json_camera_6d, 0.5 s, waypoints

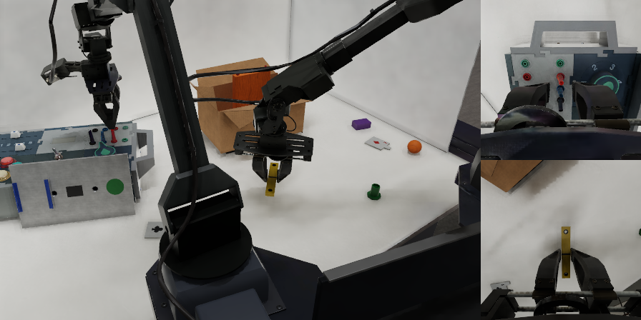R 66 32 891, 4 67 74, 99 9 -14, 18. L -278 -91 925, 0 83 55, 19 54 -82, 28. Camera 586, 0 -83 -56
{"right": {"position": [0.066, 0.032, 0.891], "rotation": [0.159, -0.739, 0.655, 0.986, 0.091, -0.136], "gripper": 0.018}, "left": {"position": [-0.278, -0.091, 0.925], "rotation": [0.982, -0.102, 0.158, 0.188, 0.541, -0.819], "gripper": 0.028}}

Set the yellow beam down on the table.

{"right": {"position": [0.050, 0.070, 0.914], "rotation": [0.163, -0.743, 0.649, 0.986, 0.092, -0.141], "gripper": 0.004}, "left": {"position": [-0.278, -0.091, 0.925], "rotation": [0.983, -0.102, 0.156, 0.186, 0.543, -0.819], "gripper": 0.028}}
